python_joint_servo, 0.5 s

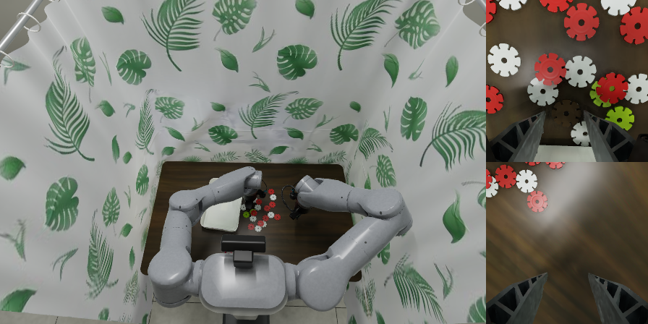R joints 22 -40 -57 -107 100 47 -5, 346 -237 102, 0 0 -100, 71 -71 0, 40. L joints 28 -81 1 -60 2 47 -63, 434 -5 19, 2 0 -100, -100 8 -2, 39. Camera -122 -12 1320, 52 3 -85, 3 -100 -1
right.servo_j([0.381, -0.704, -1.003, -1.875, 1.746, 0.827, -0.083])
right.gripper.move(0.040)
left.servo_j([0.486, -1.416, 0.015, -1.050, 0.043, 0.821, -1.099])
left.gripper.move(0.039)

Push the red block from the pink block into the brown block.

right.gripper.move(0.039)
left.servo_j([0.503, -1.429, 0.015, -1.021, 0.043, 0.803, -1.085])
left.gripper.move(0.038)
